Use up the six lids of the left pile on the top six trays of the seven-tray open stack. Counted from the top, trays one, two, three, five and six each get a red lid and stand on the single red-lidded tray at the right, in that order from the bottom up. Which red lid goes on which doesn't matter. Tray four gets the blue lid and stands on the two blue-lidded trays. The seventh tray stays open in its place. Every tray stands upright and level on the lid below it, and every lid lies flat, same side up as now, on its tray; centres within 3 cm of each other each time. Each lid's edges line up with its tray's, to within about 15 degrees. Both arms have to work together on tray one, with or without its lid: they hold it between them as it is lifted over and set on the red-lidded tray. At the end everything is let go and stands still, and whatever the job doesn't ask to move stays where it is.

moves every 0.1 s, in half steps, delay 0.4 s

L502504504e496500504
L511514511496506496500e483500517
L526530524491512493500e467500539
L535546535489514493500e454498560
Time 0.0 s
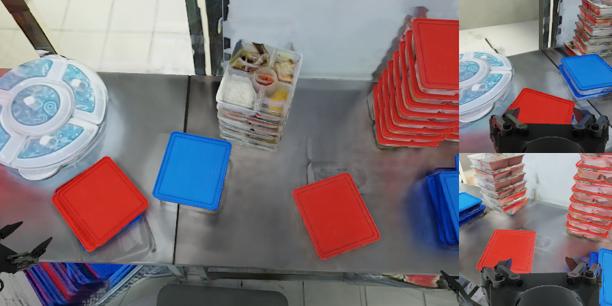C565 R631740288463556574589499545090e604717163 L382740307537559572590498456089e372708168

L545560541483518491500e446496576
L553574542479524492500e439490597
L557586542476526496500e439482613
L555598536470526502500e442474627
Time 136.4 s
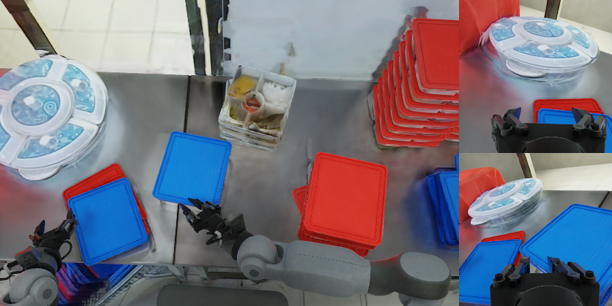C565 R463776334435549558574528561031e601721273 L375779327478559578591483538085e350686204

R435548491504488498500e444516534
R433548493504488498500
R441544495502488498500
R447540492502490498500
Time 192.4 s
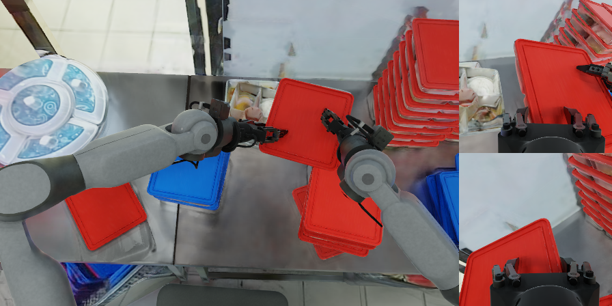C565 R568731381500562578583544465067e622698250 L532733371569562538571453448060e407658302

R472498474500490504490 L549486454500506494490e505522510
R470498472500490504490 L548488450500506494490
R472498470502490506490 L550488450500506494490
R470498474502488506490 L549486454500506494490
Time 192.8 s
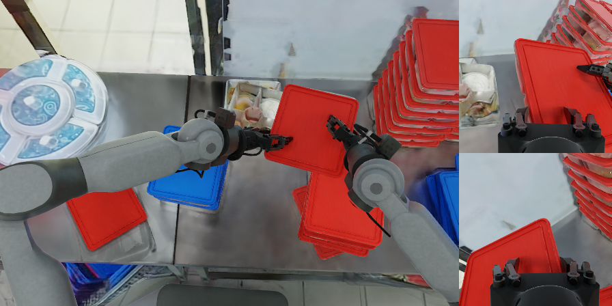C565 R571732377499562579583544466066e624697244 L535734367569562538571453448060e407659303

R470498474500488506490 L549486454500506494490e511518509
R470498474500490504490 L549486454500508494490e509522509
R470498472502490504490 L548486452500508494490
R468498472502488506490 L546486450500506494490
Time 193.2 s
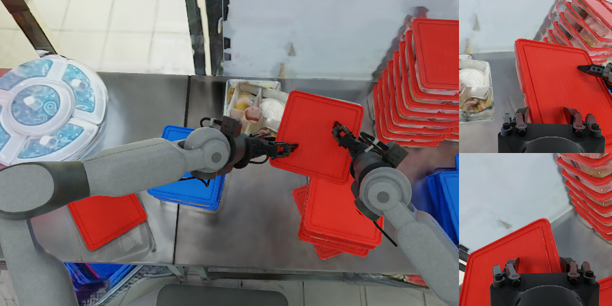C565 R574733372499562579583544466066e626696239 L538735363568562539572453449060e408662304

R468500474500488506490 L547486454500506494490
R468500474500488506490 L547488454500506494490e513520509
R468500472502488504490 L548488452502506494490e513524511
R468502470500490504490 L548488450500506494490
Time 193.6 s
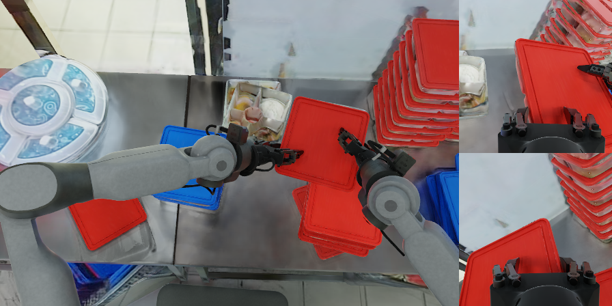C565 R578734368499562579583544466066e627695233 L542736358568562539572453449060e408664305

R468502470500488506490 L548488450500506494490
R464500475500488506490 L545486454500508494490
R466502473500488506490 L545486454500508494490
R466502473500488506490 L546486452500506494490e517524511
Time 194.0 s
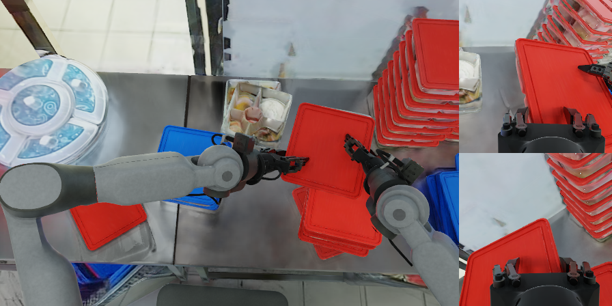C565 R581735364498562579583544467065e628694226 L545737354568562539572453450059e410667306

R468504470500488504490 L548488450502506494490e519530513
R466504471500488504490 L548488450502506494490
R464502475500488506490 L545486454500506494490
R464502475500488506490 L545484454500508494490
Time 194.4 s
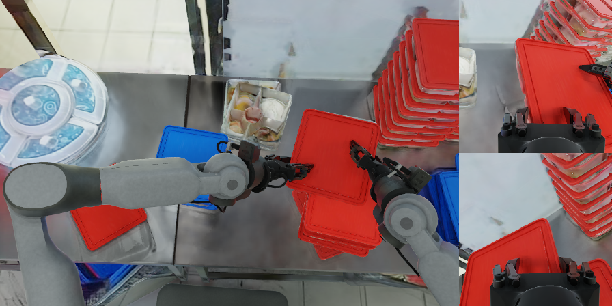C565 R584735360498562579584544468065e629692220 L548738350568562540572453450059e412668307

R464502473500488506490 L545486454500506494490
R464504471500488506490 L546486452500506494504e523524510
R464504471500488504490 L546486452500506494500e523528510
R462504475500488504490 L545484454502506494490
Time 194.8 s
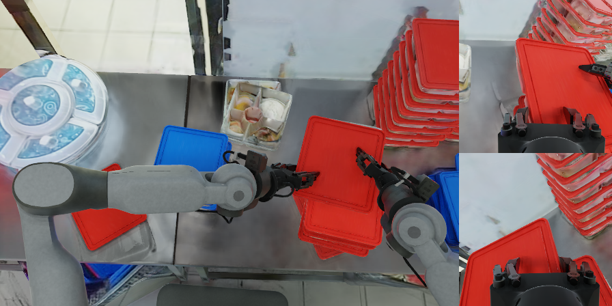C565 R587736355497562579584544468064e629690214 L551739345568562540573453450059e414671308

R462502475500488506490 L545484456502506494490
R462504473500488506490 L545484454502508494504
R464504471500488506490 L546486452500508494500
R462504471500488506490 L546486450500506494490e527524508
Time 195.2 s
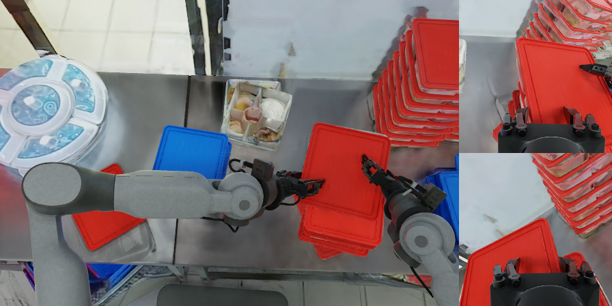C565 R591737351497562579584544468064e628688207 L555740340567562540573453451059e417674309

R460504475500488506490 L543484455502506494490e523528508
R456510479500488506490 L541490459502506494504
R456516479500486506490 L541496459500506494500
R456522477500486506490 L541502459500506494500
